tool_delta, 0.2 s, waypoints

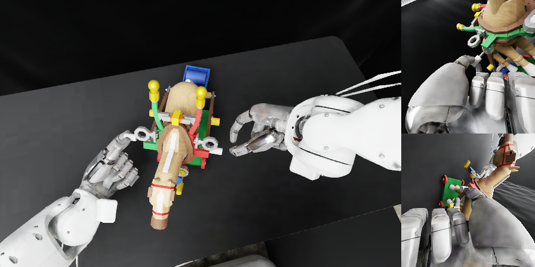R 71 535 164, -57 75 -33, -16 -50 -85, 23, tips -39 -84 193, -36 -113 193, -18 -80 94, 2 -81 88, 23 -81 82. L -164 558 189, 71 -47 53, 7 80 60, 11, tips -36 90 190, -37 110 192, -17 77 97, 3 78 91, 24 78 85. Camera 727, 0 94 34, 100 0 0

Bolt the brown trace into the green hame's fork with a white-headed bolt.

R500500500500500500502t500500500i500501500l500500500 L503500503501499501489t500500500l500500500
